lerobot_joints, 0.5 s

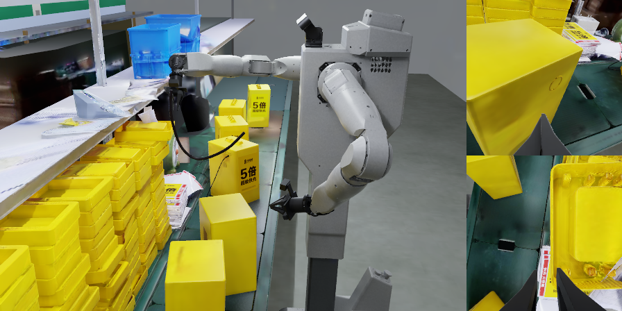R joints -80 -46 75 77 -21 -23 84, 687 -179 621, -5 49 -87, 99 11 1, 17. L joints -39 81 -41 -130 39 -35 -33, 231 232 349, 85 -43 -31, -40 -90 17, 0. Torso joints -65. Base. Camera 218 1871 1153, 9 -93 -34, -99 -10 0
{"right_j1.pos": -80.4, "right_j2.pos": -46.2, "right_j3.pos": 74.8, "right_j4.pos": 76.8, "right_j5.pos": -20.7, "right_j6.pos": -22.9, "right_j7.pos": 83.7, "right_grip.pos": 19, "left_j1.pos": -39.0, "left_j2.pos": 81.1, "left_j3.pos": -40.6, "left_j4.pos": -129.9, "left_j5.pos": 38.6, "left_j6.pos": -35.0, "left_j7.pos": -32.6, "left_grip.pos": 0, "t1.pos": -65.0, "forward.pos": 0.0, "left.pos": 0.0, "turn_left.pos": 0.0}

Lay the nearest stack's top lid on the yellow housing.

{"right_j1.pos": -77.9, "right_j2.pos": -42.1, "right_j3.pos": 75.6, "right_j4.pos": 77.0, "right_j5.pos": -20.7, "right_j6.pos": -25.3, "right_j7.pos": 78.8, "right_grip.pos": 20, "left_j1.pos": -39.0, "left_j2.pos": 81.1, "left_j3.pos": -40.6, "left_j4.pos": -129.9, "left_j5.pos": 38.6, "left_j6.pos": -35.0, "left_j7.pos": -32.6, "left_grip.pos": 0, "t1.pos": -65.0, "forward.pos": 0.0, "left.pos": 0.0, "turn_left.pos": 0.0}
